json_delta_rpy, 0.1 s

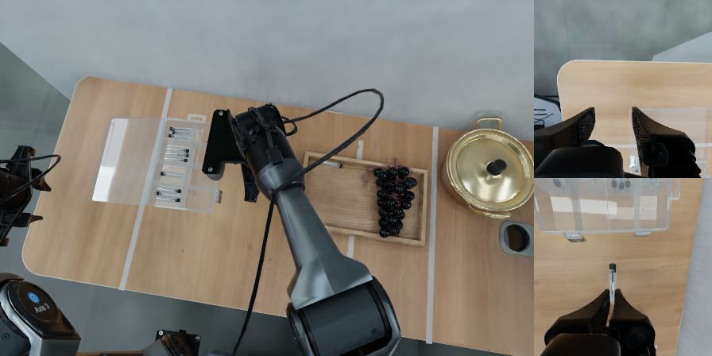R 372 66 85, 9 5 -99, 100 0 9, 8. L 224 446 107, 3 3 -100, 100 6 3, 49. Camera 165 8 750, 27 5 -96, 18 -98 0

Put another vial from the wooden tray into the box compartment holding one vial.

{"right": {"position": {"x": -2.6, "y": 14.6, "z": -0.4}, "rotation": {"roll": 0.4, "pitch": -0.2, "yaw": 0.2}, "grip": 0.02}, "left": {"grip": 0.51}}
